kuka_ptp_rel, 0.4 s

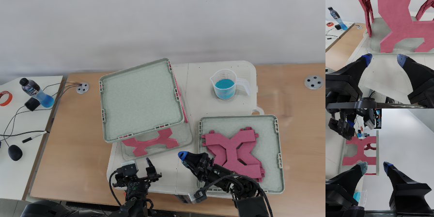R joints 1 30 -27 73 -60 -29 51, 256 -28 184, 39 92 1, -1 0 100, 40. L joints 13 -3 19 68 -21 31 -19, 270 155 55, 86 28 -41, 30 -95 -3, 66. Camera -3 -203 993, 44 27 -86, 14 -96 -23

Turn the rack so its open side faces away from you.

R: GRIP(40.3)
L: PTP_REL {A1 -0.03, A2 0.22, A3 -0.19, A4 0.09, A5 0.48, A6 0.16, A7 0.49}
L: GRIP(66.1)
